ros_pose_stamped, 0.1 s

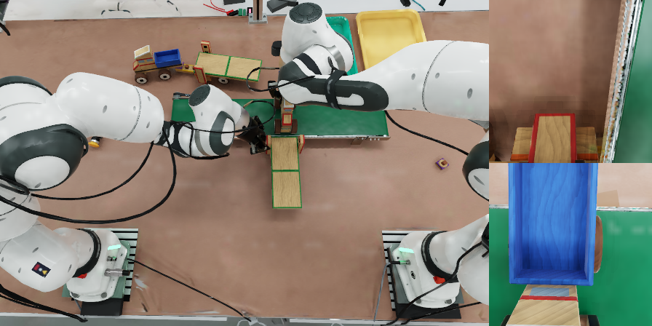R 469 -100 187, 0 0 -100, 0 -100 0, 46. L 358 -30 85, -3 -50 -86, 100 1 -4, 31. Camera -22 4 1024, 31 4 -95, 1 -100 -4
right_pose: {position: {x: 0.4690, y: -0.1000, z: 0.1865}, orientation: {x: -1.000, y: 0.001, z: 0.000, w: 0.001}}
right_gripper: {position: 0.0459}
left_pose: {position: {x: 0.3582, y: -0.0301, z: 0.0850}, orientation: {x: 0.675, y: 0.691, z: -0.198, w: 0.169}}
left_gripper: {position: 0.0313}

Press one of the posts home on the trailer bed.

right_pose: {position: {x: 0.4690, y: -0.0999, z: 0.1865}, orientation: {x: -1.000, y: 0.001, z: 0.000, w: 0.000}}
right_gripper: {position: 0.0458}
left_pose: {position: {x: 0.3632, y: -0.0360, z: 0.0839}, orientation: {x: 0.676, y: 0.691, z: -0.195, w: 0.163}}
left_gripper: {position: 0.0000}
